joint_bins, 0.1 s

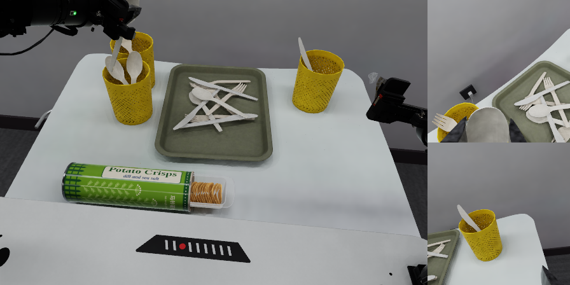R joints 3 1 -1 -7 0 12, 242 -293 202, 98 5 -18, 1 -98 -22, 88. L joints -18 73 36 18 12 19, 368 139 248, 79 -50 -36, -59 -77 -23, 30. Camera -166 -13 507, 68 0 -73, 4 -100 3

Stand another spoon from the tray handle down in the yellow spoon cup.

128 128 128 128 128 128 255 136 131 123 143 137 117 0
